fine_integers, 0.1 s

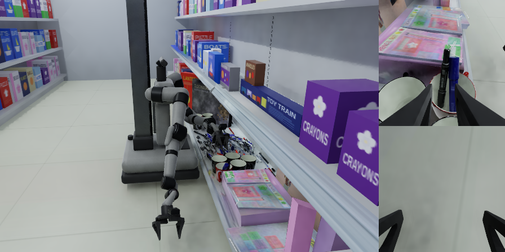R 17 -779 -47, 3 -76 -65, -95 -21 21, 89. L 366 -351 169, 7 -95 -31, -100 -9 3, 25. Base. Camera -27 -1803 850, 12 93 -34, 99 -13 0
1728,-77916,-4677,19171,-13951,6775,8941,36557,-35095,16890,15165,-13611,10723,2494,0,0,0

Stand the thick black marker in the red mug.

1728,-77918,-4667,19170,-13952,6776,8941,36409,-34415,16857,15170,-13635,10721,2590,-16,-26,-2
